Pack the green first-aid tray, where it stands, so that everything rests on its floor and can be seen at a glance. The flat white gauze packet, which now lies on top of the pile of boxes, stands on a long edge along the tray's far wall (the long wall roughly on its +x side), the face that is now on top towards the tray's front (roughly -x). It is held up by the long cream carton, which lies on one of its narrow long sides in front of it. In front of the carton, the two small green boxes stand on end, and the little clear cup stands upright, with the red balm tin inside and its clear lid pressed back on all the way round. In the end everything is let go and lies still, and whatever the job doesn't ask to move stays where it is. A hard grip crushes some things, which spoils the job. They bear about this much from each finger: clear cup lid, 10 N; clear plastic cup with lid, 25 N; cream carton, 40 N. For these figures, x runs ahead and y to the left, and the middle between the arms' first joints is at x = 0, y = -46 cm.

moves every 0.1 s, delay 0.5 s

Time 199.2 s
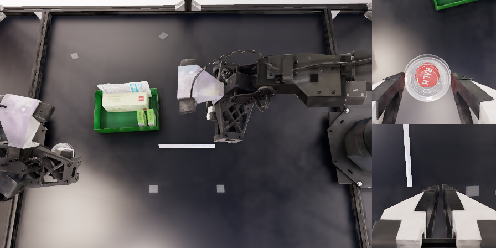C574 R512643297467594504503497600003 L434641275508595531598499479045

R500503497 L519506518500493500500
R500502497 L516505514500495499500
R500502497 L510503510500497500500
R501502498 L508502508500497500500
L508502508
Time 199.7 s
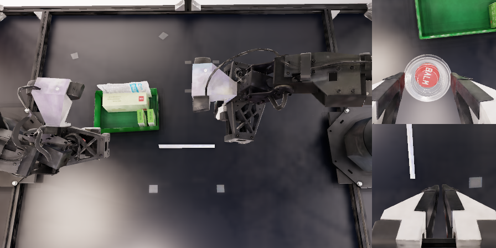C574 R516642296465594502504499600003 L445646286502595533600500494045

L509502508500497499500
L508502508500497499500
L507501507
L507501507500497500500
L507501506
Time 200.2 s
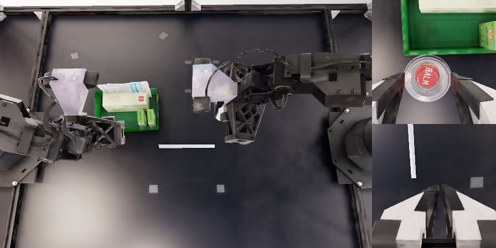C574 R516642296465594502504500600003 L450648290499595533600500501045

L504500505
L502500503
L502499502
L502499502
L501499502
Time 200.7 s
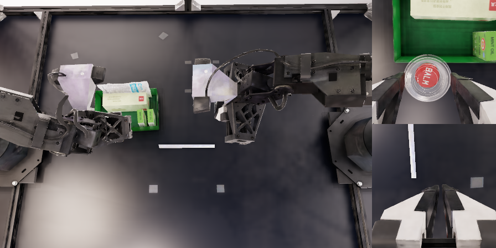C574 R516642296465594502504500600003 L453650293498595533600500505045

L502498502
L501499501
hold
hold
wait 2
L499503514
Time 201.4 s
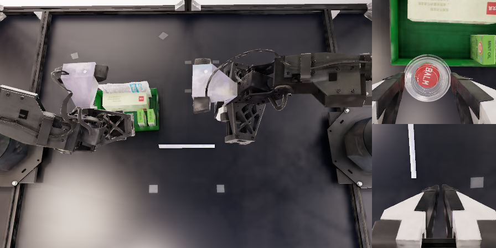C574 R516642296465594502504500600003 L454650294498594533600500505045

L497506527500500499500
L496518524
L495526513
L494529502
L495522500
L495517501
L493515502
L493515501
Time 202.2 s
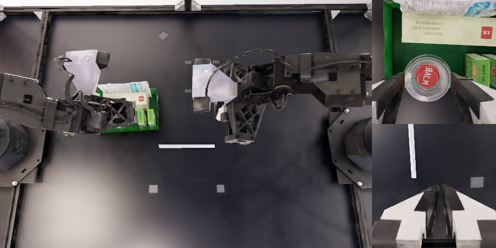C574 R517642296465594502504500600003 L455651301500595533600498506045

L494514501
L493514501
L493513500
L493514499
L493513500
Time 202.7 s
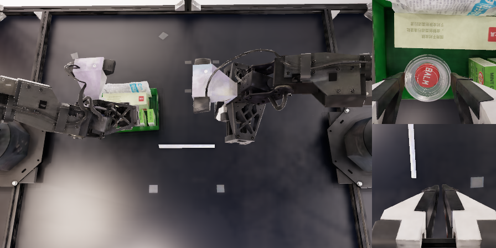C574 R517642296465594502504500600003 L455659301501594533600498505045

L492511500
L493508499
L493506500
L493505500
L493504499
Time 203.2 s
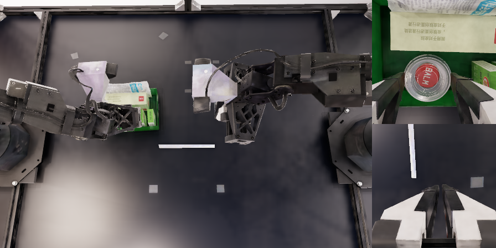C574 R517642296465594502504500600003 L455664302501594533600498505045

L492504499
L494503500
L496502500
L498501500
hold
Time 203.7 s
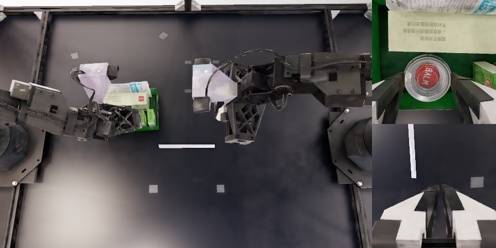C574 R517642296465594502504500600003 L455665302501594533600498505045

hold
hold
hold
hold
hold
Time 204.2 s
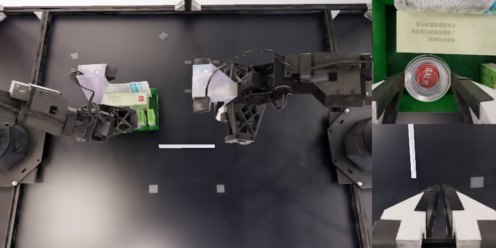C574 R517642296465594502504500600003 L453666302499594533600499505045

hold
hold
hold
hold
L500500500500500500514
L501500500500500500508
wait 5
L502495500
L501491500
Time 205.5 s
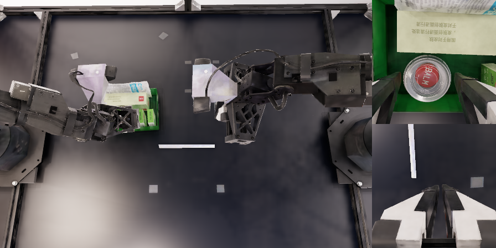C574 R517642296465594502504500600003 L453666302499594533600499505053

L501481500
L503471499
L503461499
L502456499
L503466498
R499500500500500500540 L493471493
R499500499500500500540 L483473487
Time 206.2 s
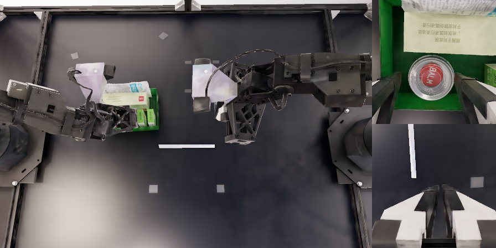C574 R517642296465594502504500600003 L452665302497594533600501506053

R500501500500500500540 L485478488
R500500500500500500524 L478485486
R499500499500500501512 L471490484
L469490482
L471492484
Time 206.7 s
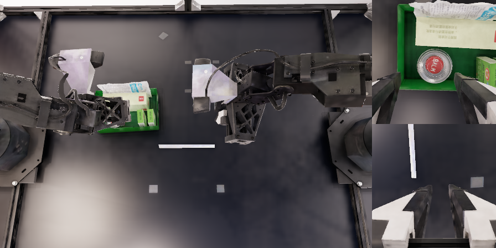C574 R517642296465594502504500600026 L450650301498594533600500507053

L474494486
L478495488
L481496490
L484497492
L489498495
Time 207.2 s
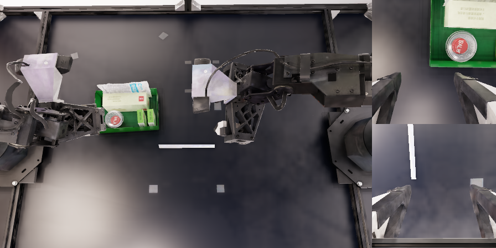C574 R516642296464593502504499600060 L440643294499595533600499506053

L492499496
L492499497
L492499496
L491499496
L491500496
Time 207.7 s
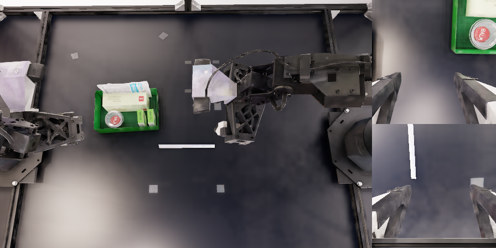C574 R516643296465593502504499600060 L431641289500595532600499506053

L493500497
L496501498
L498501499
L498501500
hold
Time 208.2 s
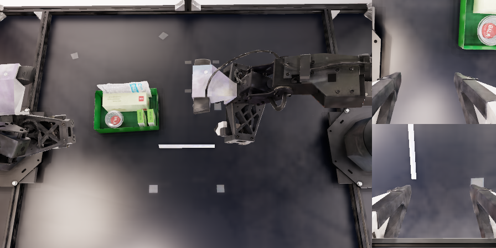C574 R516643296464593502504499600060 L428640287500595532600498506053

L498502500
hold
hold
hold
hold
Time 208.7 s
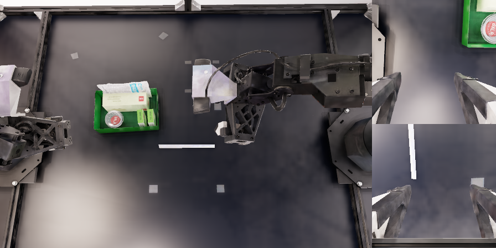C574 R516643296465593502504500600060 L427640287499595532600499506053

hold
hold
hold
hold
hold
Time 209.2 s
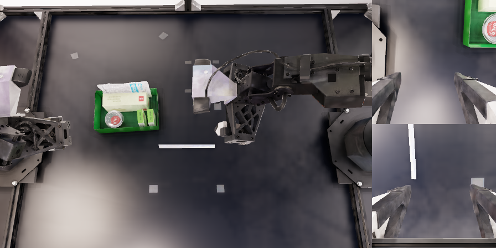C574 R516643296465593502504500600060 L427640287499595533600499505053

hold
hold
hold
hold
hold
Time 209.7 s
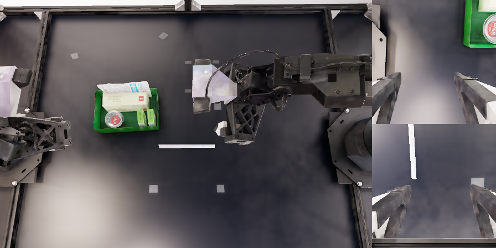C574 R516643296464593502504500600060 L427640287499595533600499505053

done
